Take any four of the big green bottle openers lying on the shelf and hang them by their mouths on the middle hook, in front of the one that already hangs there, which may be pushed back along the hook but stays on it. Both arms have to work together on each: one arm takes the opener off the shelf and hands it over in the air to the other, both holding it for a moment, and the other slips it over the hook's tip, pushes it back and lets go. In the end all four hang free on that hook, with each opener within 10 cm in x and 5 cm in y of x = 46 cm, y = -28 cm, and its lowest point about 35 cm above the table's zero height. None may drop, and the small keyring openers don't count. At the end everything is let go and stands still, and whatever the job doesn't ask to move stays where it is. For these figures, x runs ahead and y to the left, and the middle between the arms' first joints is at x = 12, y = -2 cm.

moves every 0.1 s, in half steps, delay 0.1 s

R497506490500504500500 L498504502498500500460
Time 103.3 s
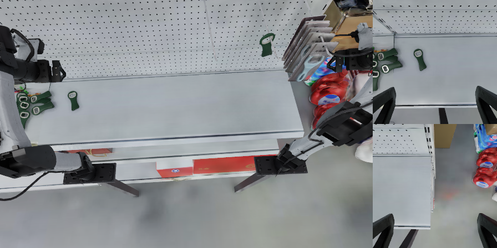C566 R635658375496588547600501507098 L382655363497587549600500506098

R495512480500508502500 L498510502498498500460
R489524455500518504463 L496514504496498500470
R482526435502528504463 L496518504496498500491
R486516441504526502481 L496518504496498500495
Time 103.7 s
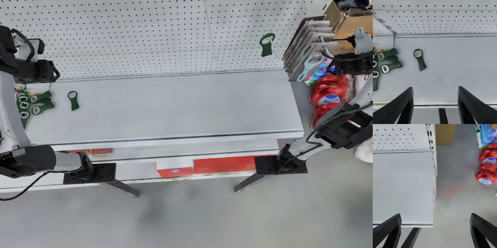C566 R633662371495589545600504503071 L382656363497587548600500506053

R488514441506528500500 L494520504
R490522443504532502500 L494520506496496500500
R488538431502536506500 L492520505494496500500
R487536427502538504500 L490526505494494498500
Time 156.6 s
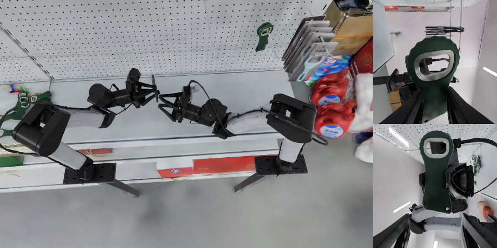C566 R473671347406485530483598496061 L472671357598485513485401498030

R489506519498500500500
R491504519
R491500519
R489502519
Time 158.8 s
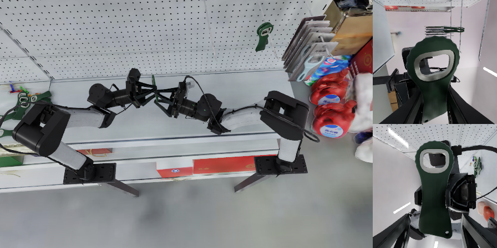C566 R470671351406485530483598495061 L472671357598485513485401498030

R500498498500498500460
R500498498500498500460
R500498498500500500460
R500500498500500500465
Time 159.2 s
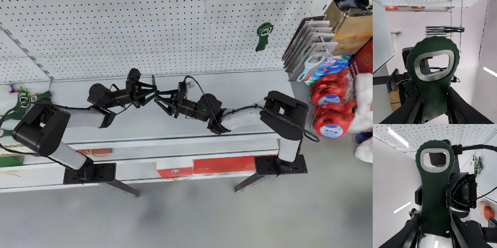C566 R470671351406485530483598495035 L472671357598485513485401498030

R500500498500500500465
R500500498500500500465
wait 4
L500498500500500500524
L500498500500500500524
L500498500500500500521
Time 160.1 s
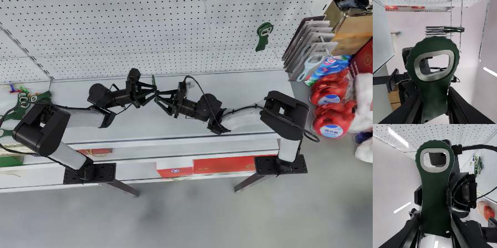C566 R470671351406485530483598495035 L472671357598485513485401498041

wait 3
R510500503 L488498497
R520502505502502498490 L476496495
R536502502508506497490 L452498505496494504500
R552494503516510495490 L427502515492486507500
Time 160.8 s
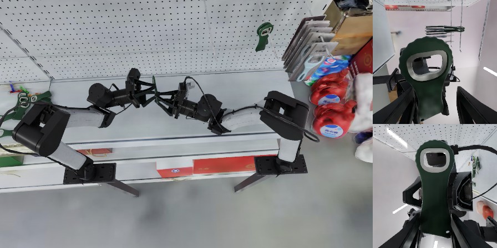C566 R470673351405487530484599495035 L471671357598486513486401498052

R548486503516510497490 L435500514494486506500
R548478505520514495490 L440510522491484509500
R546470503526516496490 L444532531483482513500
R552470501528520494490 L435542540479478517500
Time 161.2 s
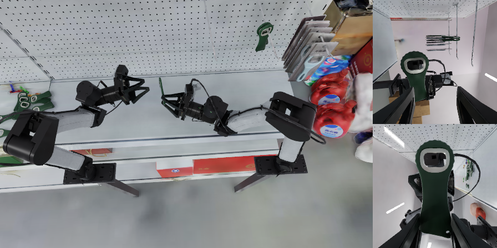C566 R476675351406489531489599501035 L461669362597488522488401499052

R554470501530522494490 L427542546481474519500
R554472503531522492490 L427542542481476519500
R554476503531524490490 L427542542481476519500
R540478504522518493490 L450530527487486513500
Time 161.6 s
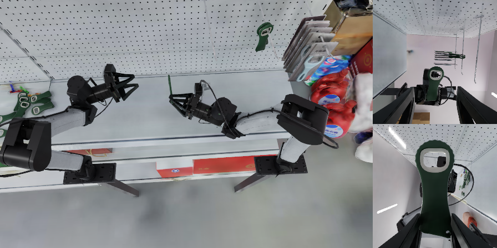C566 R484673351408489538494599514035 L449674370593498537495400508052

R540480502522518493490 L448526523489486513500
R540482498525518492490 L442526522489486515500
R548484495527520488490 L426524531489480517500
R538480494523516491490 L444518523491486513500
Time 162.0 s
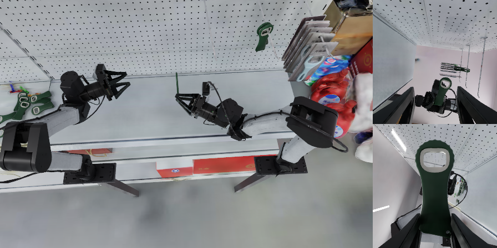C566 R490671351411489544500597524035 L440678376588508546501401515052

R538478494523516491490 L443524516489488513500
R540482494525516490490 L437530514487486515500
R547486493527518488490 L421530519485482517500
R536486494523516491490 L441522512489488513500
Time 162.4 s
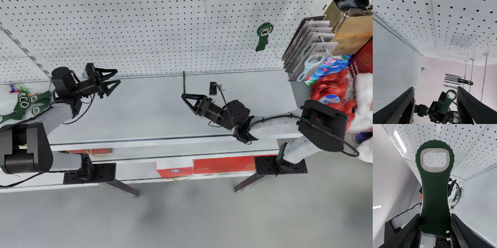C566 R496669351413488549506594533035 L429681380582517554505402521052

R536484494523516491490 L441526508487488515500
R538484494523518489490 L437532506485488515500
R549480493527520490490 L421536513483482517500
R538480494523516491490 L437534508485486513500
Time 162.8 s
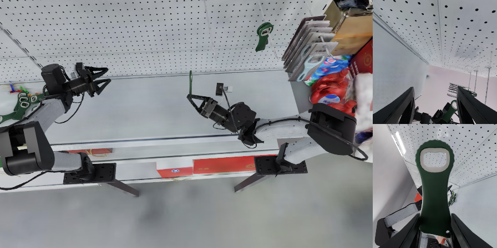C566 R501668350416487553513590542035 L418683383576525560510404527052

R538482496523516489490 L437540506483486515500
R540484496523518489490 L432544504481486515500
R547486493525518488490 L413544509479482517500
R538486494521516489490 L432536504483486515500
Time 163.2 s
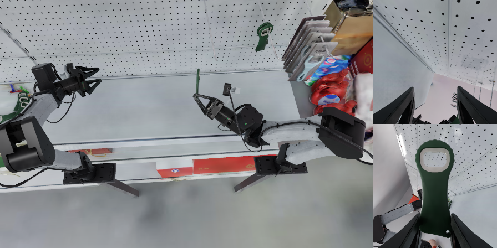C566 R507665350420484558519585550035 L407686386569534564513407535052

R538486494521516489490 L434538496481488515500
R540486494521518487490 L432540492479488515500
R547488493523518485490 L416544495477484517500
R536488496519516487490 L434538494481486513500
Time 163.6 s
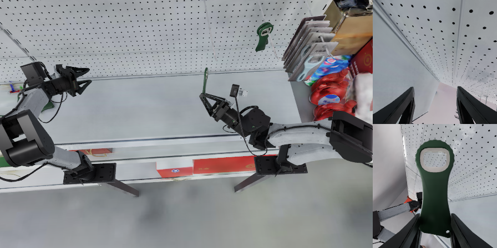C566 R512663349423482561526578556035 L395689387561543567516411542052

R536490496521516487490 L437540488479488513500
R538492494521518485490 L431540486477488515500
R545492493523518483490 L415542487475484516500
R538488494519516487490 L433536486479488513500
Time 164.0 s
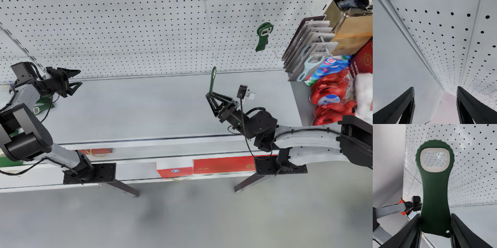C566 R518660348427479565534571561035 L384693387552552568518416551052

R538486496519516487490 L437540478477488513500
R538492496521518485490 L433542476477488513500
R542492495523520481490 L417542475475486514500
R534494494519516485490 L433536478477488511500
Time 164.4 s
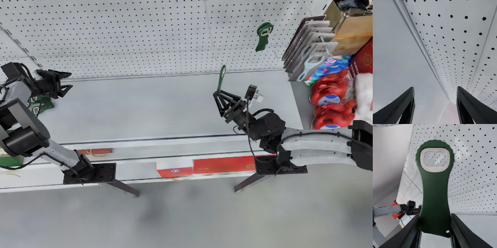C566 R524657348431475568542563565035 L373697386543561567519422559052

R534490494519516485490 L435536474475490510500
R538492494519516483490 L434538470473490510500
R542490495521518481490 L420542465471486510500
R534494496517514485490 L438538468475488508500
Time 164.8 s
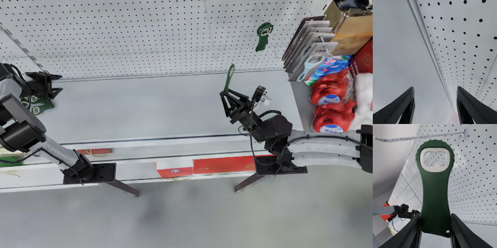C566 R530654347435471571549555568035 L361700385534569564520428567052

R532494496517516483490 L442538462473490508500
R532498496519518481490 L438538460473490508500
R540492494521520481490 L423540455471488510500
R532494496517516485490 L438538460474490506500
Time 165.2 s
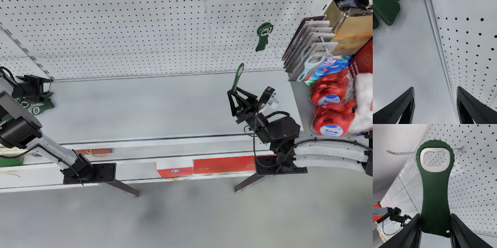C566 R536650346439467572557546569035 L350703382526576559519436574052

R532494496517516483490 L443538454472490506500
R532494496519516481490 L441538452470490506500
R538492494521518479490 L429540446468488506500
R528498498515516481490 L443536450474490504500
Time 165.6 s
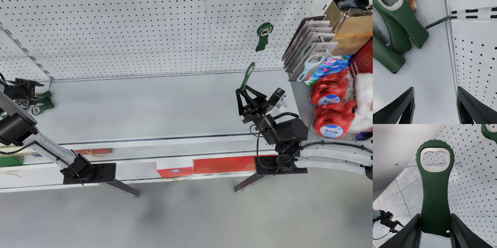C566 R542646345443462573563537568035 L339706378518583553517444581052

R530496500515516481490 L447536447472490502500
R532496500517518481490 L448536441470490502500
R538490498519520479490 L434538438466490504500
R530492500517516483490 L449534445470492502500
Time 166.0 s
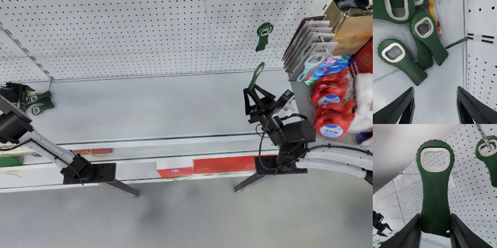C566 R547643344446457573569528567035 L328709372511588545514453587052

R528496502515516481490 L454536439470492500500
R528494502515518481490 L456536433468492500500
R532486498519516481490 L442536426464488500500
R524488497515512483490 L456534435470490498500
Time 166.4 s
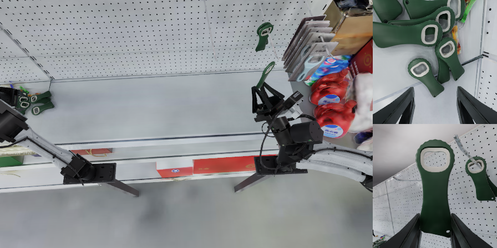C566 R553640344450454574576519563035 L318712366505593536510463593052

R522488501515512483490 L458534431468492498500
R518486503513512483490 L461534425466492496500
R522478503515514485490 L449534419464490496500
R518476501513510489490 L462530430468492496500
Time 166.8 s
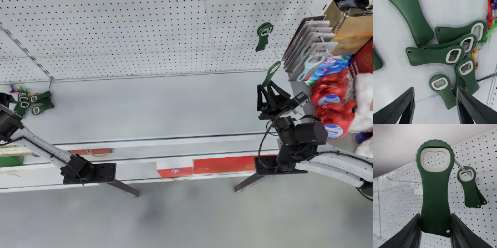C566 R557639345453453575582509557035 L308714359501596526506474596052

R514476503508508493490 L472530428468492494500
R510480505506508494490 L482528431470494492500
R508482506504508494490 L480526435472494492500
R505484508502506494490 L482528435473494490500
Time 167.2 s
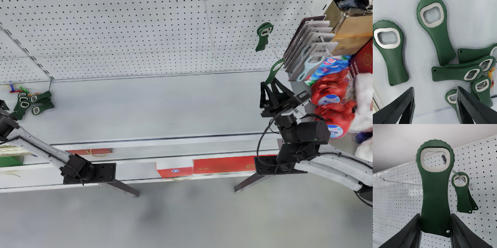C566 R559637346456452576585504552035 L300716352498599517502483599052

R505486508502506494490 L488526441475494490500
R504488506502504496490 L497524452479496491500
R502490504 L503522456481498491500
R500490504502502496490 L505520458483498491500
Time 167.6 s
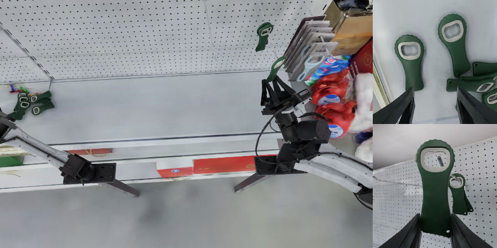C566 R560637348458453577587503549035 L296717347497599510498490599052

R502488502 L502520460483498491500
R500488502500502498490 L502520460483498489500
R502486502 L502522460483498489500
R502488504500504498490 L504522462485498489500
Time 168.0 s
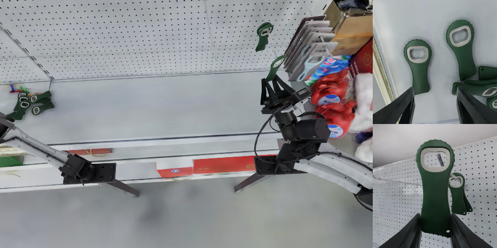C566 R560637349458453578588501548035 L294718344497600507498493600052

R502488502 L510520465485498489500
R504490502 L514518471487498489500
R506490500 L514518475489500489500
R508490500 L515518477489500489500
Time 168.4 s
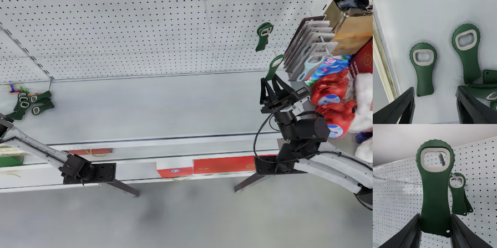C566 R560637349458454578588500548035 L293718343497600505497495600052

R506490500 L513520477489500491500
R504494500 L513518479491498491500
L509512485494498494500
L509506491
